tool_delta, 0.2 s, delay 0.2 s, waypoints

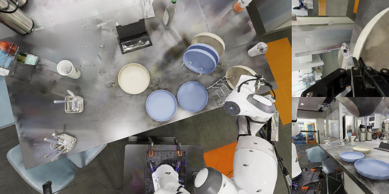R 663 760 188, 73 44 52, -36 90 -25, 6. Camera 988, 6 99 9, 100 -6 0

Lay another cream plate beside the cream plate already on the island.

R501426469497501499494
